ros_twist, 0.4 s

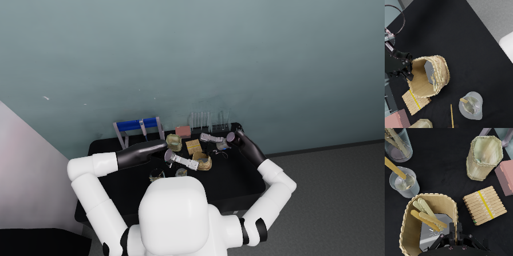R 508 -136 170, 21 64 -74, 97 -21 10, 3. L 406 6 239, 25 -34 -91, -84 40 -38, 1. Camera -111 -24 1213, 62 -4 -79, -8 -100 -1

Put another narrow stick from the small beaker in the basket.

right_twist: {linear: {x: 0.000, y: 0.000, z: 0.000}, angular: {x: 0.00, y: 0.00, z: 0.00}}
right_gripper: {position: 0.000}
left_twist: {linear: {x: 0.042, y: -0.091, z: 0.061}, angular: {x: -0.25, y: 0.27, z: 0.56}}
left_gripper: {position: 0.000}
